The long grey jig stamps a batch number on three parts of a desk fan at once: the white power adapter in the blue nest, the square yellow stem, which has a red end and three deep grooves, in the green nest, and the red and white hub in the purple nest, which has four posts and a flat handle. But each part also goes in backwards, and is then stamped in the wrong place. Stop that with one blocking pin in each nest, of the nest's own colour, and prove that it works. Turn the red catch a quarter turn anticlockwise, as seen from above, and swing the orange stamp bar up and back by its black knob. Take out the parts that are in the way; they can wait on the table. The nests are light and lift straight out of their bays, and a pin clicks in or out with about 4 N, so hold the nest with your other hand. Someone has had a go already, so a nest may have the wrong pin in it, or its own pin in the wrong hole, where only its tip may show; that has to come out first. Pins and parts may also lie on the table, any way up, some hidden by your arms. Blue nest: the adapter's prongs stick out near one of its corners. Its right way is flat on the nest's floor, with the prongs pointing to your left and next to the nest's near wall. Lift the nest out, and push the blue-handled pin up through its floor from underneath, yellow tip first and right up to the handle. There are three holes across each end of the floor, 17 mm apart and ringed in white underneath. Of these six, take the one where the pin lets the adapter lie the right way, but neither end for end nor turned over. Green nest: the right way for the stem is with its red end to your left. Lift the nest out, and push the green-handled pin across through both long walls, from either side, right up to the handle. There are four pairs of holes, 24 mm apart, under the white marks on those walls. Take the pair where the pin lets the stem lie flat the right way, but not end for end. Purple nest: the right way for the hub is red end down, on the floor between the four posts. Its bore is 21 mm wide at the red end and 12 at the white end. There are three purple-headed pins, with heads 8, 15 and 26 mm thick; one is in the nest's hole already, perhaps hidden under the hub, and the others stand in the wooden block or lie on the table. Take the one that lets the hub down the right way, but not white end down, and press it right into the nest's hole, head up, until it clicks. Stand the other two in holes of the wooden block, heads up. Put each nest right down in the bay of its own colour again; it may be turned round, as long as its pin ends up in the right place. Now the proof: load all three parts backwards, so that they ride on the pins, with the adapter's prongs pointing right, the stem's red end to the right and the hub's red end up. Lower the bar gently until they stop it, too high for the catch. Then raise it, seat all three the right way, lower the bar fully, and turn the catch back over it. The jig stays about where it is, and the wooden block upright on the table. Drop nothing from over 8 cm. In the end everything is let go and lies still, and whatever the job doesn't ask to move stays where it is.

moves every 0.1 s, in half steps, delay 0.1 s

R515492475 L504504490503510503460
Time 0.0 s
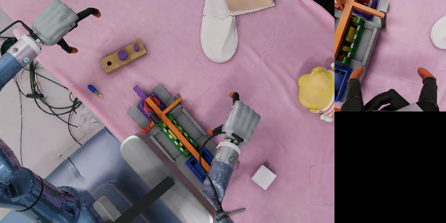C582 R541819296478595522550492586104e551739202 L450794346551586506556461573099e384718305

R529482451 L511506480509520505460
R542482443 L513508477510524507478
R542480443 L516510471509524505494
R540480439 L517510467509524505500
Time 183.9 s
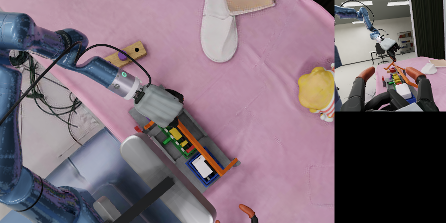C582 R542792229448485584583516554061e547750143 L503804298525594525572499431030e432705317

L487520491
L491514495
L496510499
L499508499
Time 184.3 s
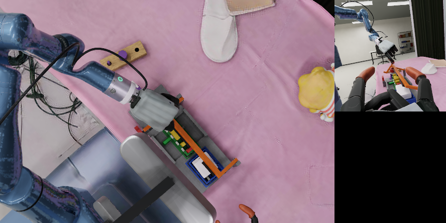C582 R542792229448485584583516554061e547750143 L500806295524594524572499431030e431707317

L499508499
L497508500
L497506500
L500506500
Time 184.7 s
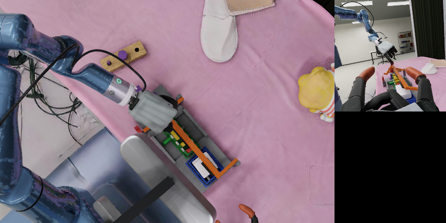C582 R542792229448485584583516554061e547750143 L499808295524594524572499431030e430708318

L500506500
L499504501
L500504503
L501504501
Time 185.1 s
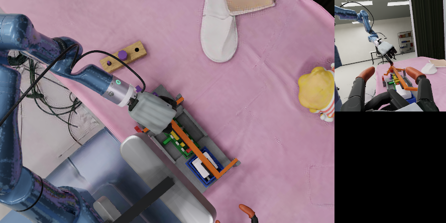C582 R542792229448485584583516554061e547750143 L499808294524594524572499431030e430709318

L500504500
L500504500
L501504501
L500504503
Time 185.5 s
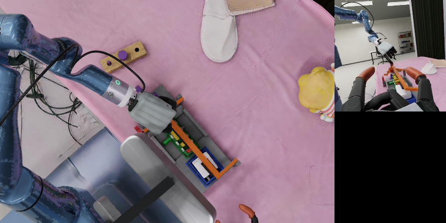C582 R542792229448485584583516554061e547750143 L499808294525594525572499431030e430708317

L500504500
L501504501
L501504501
L500504500
L499504501
L501504501
L501504501
L501504501
L499504501
L512490511
L522474520
L532464530
L538464533
L541470535
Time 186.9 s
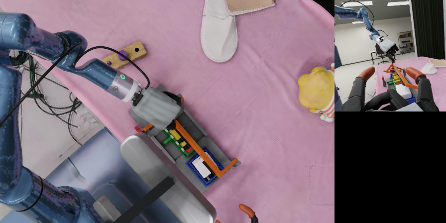C582 R542792229448485584583516554061e547750143 L503804298523595523572500431030e433705317

L541476535
L541482538
L538488536
L537496534
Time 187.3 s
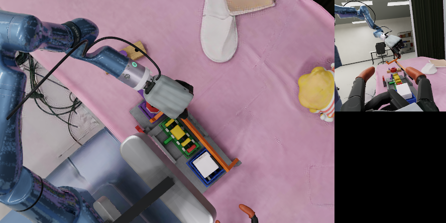C582 R542792229448485584583516554061e547750143 L511799304524594524572499431030e437704316

L537500534
L535506533
L534510531
L519510521
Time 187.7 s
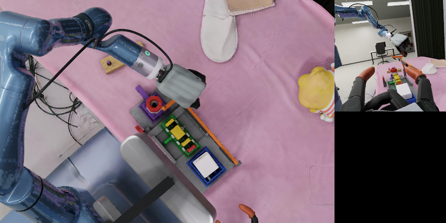C582 R542792229448485584583516554061e547750143 L518800311524594524572499431030e442707315

L515512516
L518514519
L519514518
L509510511
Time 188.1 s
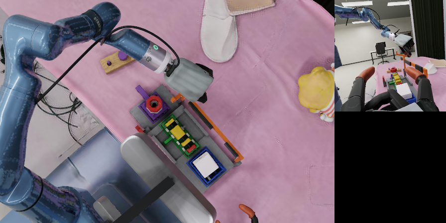C582 R542792229448485584583516554061e547750143 L522801314524594524572499431030e445711314

L506510508
L507512510
L507512510
L507512510
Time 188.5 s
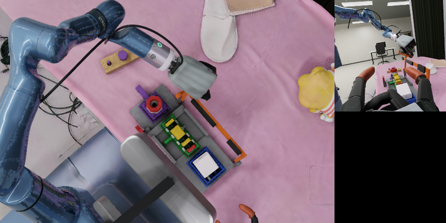C582 R542792229448485584583516554061e547750143 L524803316525594524572499431030e446714314

L507512510
L506512508
L503510506
L500506503
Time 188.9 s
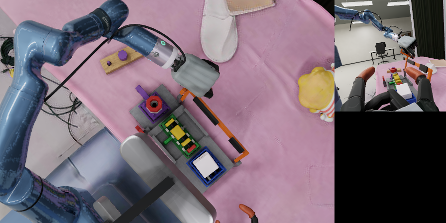C582 R542792229448485584583516554061e547750143 L526804317524594524572499431030e448716313

L499504501
L499504501501500501527
L497504500501500501527
L497504500501500501516
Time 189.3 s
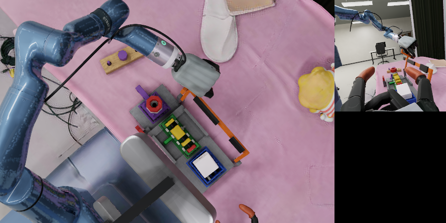C582 R542792229448485584583516554061e547750143 L525805317524594525572500431042e448717313

L501498499499500499505
L503496500
hold
hold
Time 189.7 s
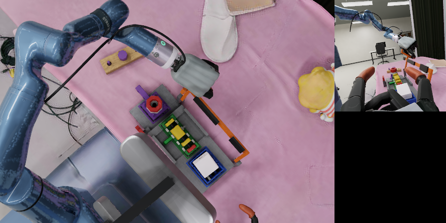C582 R542792229448485584583516554061e547750143 L525805317524594525572500431044e447715313

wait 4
L499482499
L496466496
L484434488500502500513
L467412477499504501513
L445416468500506503508
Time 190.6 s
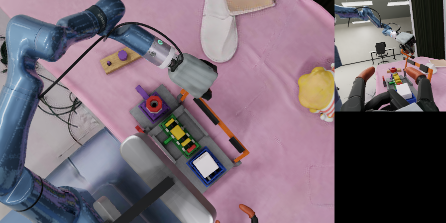C582 R542792229448485584583516554061e547750143 L522793313524594523571499430053e444705313

L427434461500506503500
L425472466499504504500
L430498473499502504500
L431512474499504504500
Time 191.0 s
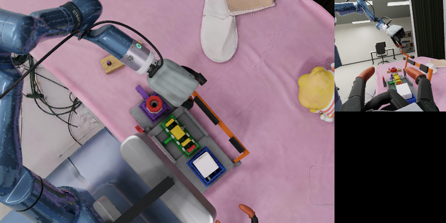C582 R542792229448485584583516554061e547750143 L508785306523595521569499427054e436693313

L443530482
L451550487497502503500
L451562487496502504500
L471536492
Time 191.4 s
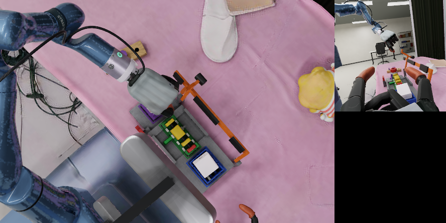C582 R542792229448485584583516554061e547750143 L497793302523595520567500426054e432696314

L483542498497502503500
L487560502499504501500
L482570499
L487546499497502503500
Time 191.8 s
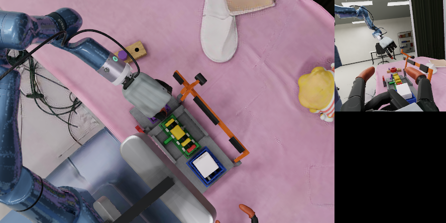C582 R542792229448485584583516554061e547750143 L494804303522596519566500424054e432704316

L493536502
L497536503500502500500
L497536500500502503500
L497530500
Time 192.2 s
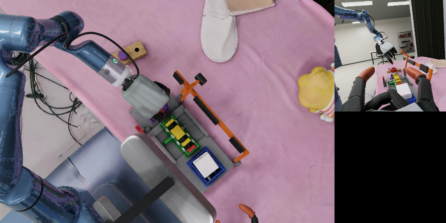C582 R542792229448485584583516554061e547750143 L494811303521596517565500424054e433712317

L499524501
L496520502
L497518500499502501500
L497518500
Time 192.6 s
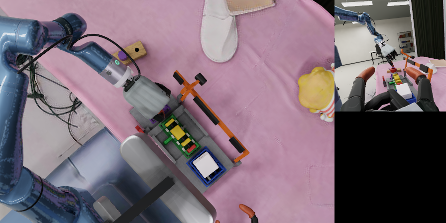C582 R542792229448485584583516554061e547750143 L494815303521596517564500424054e434716317

L497516500
L496516502
L497512500
L496506499
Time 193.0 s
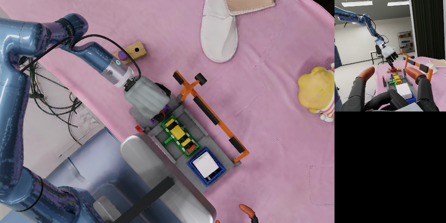C582 R542792229448485584583516554061e547750143 L494817304521596517564500423054e435718317

L496502499
hold
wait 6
L501512501
L504520501
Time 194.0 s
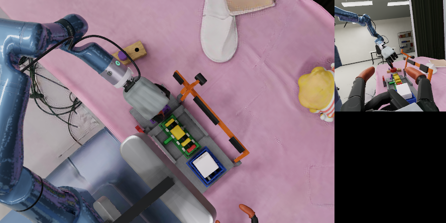C582 R542792229448485584583516554061e547750143 L494818304520596517564500423054e435719317

L504518498
L503514497
L501514499
L503514500
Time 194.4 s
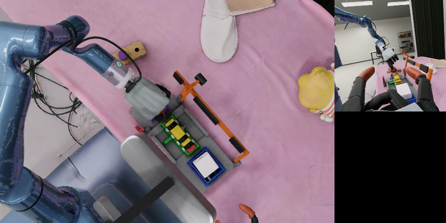C582 R542792229448485584583516554062e547750143 L494822304520596517564500423054e435723317

L503514500
L503512497
L500508497500502500490
L501504499500500500490
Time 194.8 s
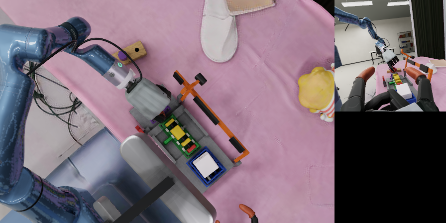C582 R542792229448485584583516554062e547750143 L494824304520596517564500423054e435725317

L501502499500500500460
L503500497499500499460
L503500497499500499462
L501500499500500500462
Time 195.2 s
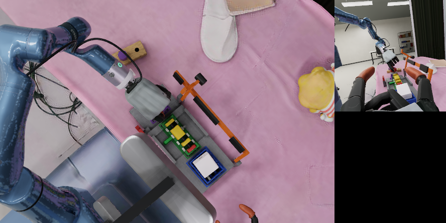C582 R542792229448485584583516554062e547750143 L494824304521596517564500423043e435725316

L501500499500500500462
hold
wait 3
R487500526504492498495 L500498500
R475502553507484496495 L500496500
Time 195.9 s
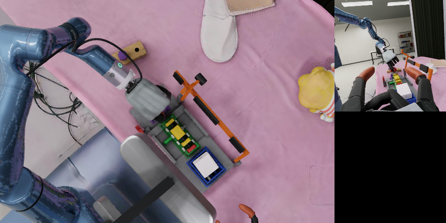C582 R541793230447484583582515555062e547751144 L494824304521596517564500423043e435725316

R475500553507484496500 L500496500
R473500552507486496500 L501486501
R471502560507486496500 L501476501
R474500555506486497500 L501478501
